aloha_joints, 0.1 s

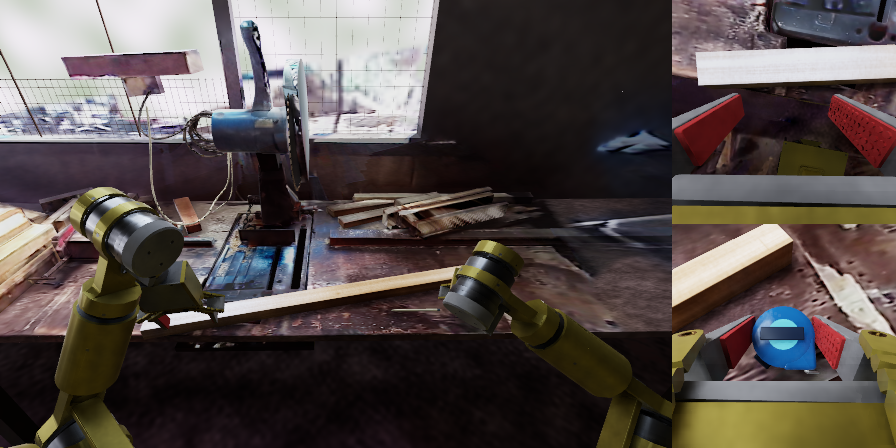R joints -52 90 -146 102 -5 -116 -108, 592 -302 21, 55 -24 -80, -39 -92 1, 60. L joints -128 -106 126 -113 10 138 -41, 502 293 64, 37 7 -93, 18 -98 0, 83. Torso joints 107. Base. Camera 53 1 568, 85 0 -52, 0 -100 0
[-2.227, -1.857, 2.195, -1.978, 0.167, 2.407, -0.723, 1.00, -0.909, 1.567, -2.546, 1.786, -0.089, -2.018, -1.877, 0.72, 0.107, 0.000, 0.000, 0.000]

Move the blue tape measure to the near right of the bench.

[-2.227, -1.855, 2.195, -1.978, 0.167, 2.404, -0.722, 1.00, -0.899, 1.572, -2.541, 1.782, -0.081, -2.026, -1.880, 1.00, 0.107, 0.000, 0.000, 0.000]
